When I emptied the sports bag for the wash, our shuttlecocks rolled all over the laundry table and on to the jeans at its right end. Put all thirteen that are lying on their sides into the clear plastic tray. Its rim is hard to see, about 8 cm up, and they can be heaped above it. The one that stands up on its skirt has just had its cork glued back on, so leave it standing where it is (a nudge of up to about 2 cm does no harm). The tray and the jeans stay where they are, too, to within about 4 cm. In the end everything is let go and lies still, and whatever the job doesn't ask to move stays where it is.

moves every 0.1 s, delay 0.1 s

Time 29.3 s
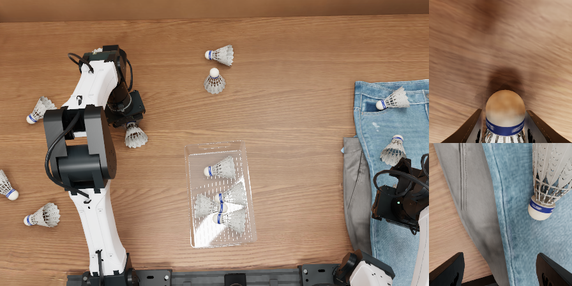C570 R597710281504600508594499465051 L443734342504599486592502539031

R528491508506510499500 L500502500500500500494
R518488511506503498500 L500500500500500500494
R512487513505499497500 L500500500500500500495
R511487512505499497500 L500500500500500500495
R511487512505499496500 L500500500500500500507
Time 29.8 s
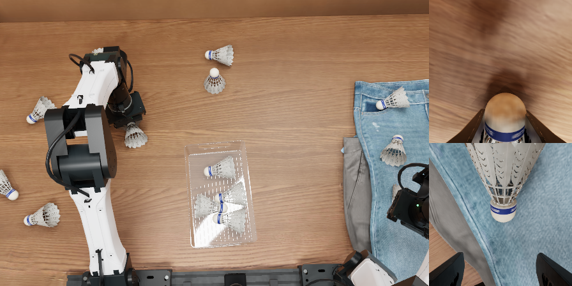C570 R604711279503600507587501452051 L443735342504599485592502539028

R511487512505499496500
R508490509504499497500
R504494505
R502498502
hold
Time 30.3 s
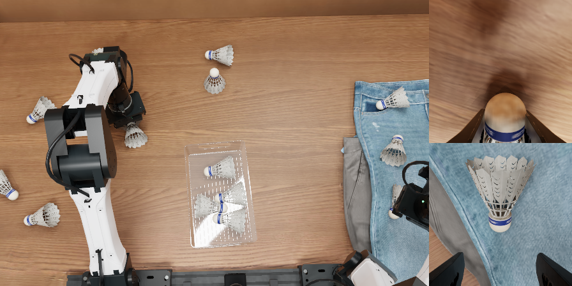C570 R606708282506599512588500452051 L443735342504599485592502539028

hold
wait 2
R502508503 L500488501
R503516506 L500476501
R502531505 L508462495502505499500
R497544501497501503500 L516452493506509499500
